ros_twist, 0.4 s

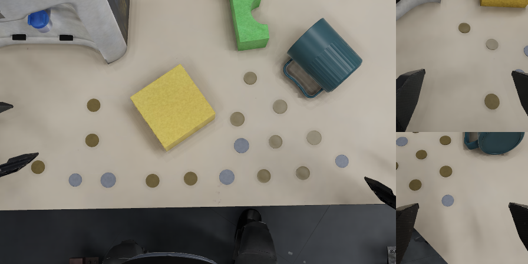R 233 -293 94, 49 56 -66, 72 -69 -4, 85. L 255 267 78, 39 -66 -64, -82 -56 7, 85. Camera 138 -15 852, 16 1 -99, 5 -100 0

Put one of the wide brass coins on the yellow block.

right_twist: {linear: {x: 0.018, y: 0.035, z: -0.025}, angular: {x: -0.15, y: 0.05, z: 0.22}}
right_gripper: {position: 0.036}
left_twist: {linear: {x: 0.000, y: 0.000, z: 0.000}, angular: {x: 0.00, y: 0.00, z: 0.00}}
left_gripper: {position: 0.085}
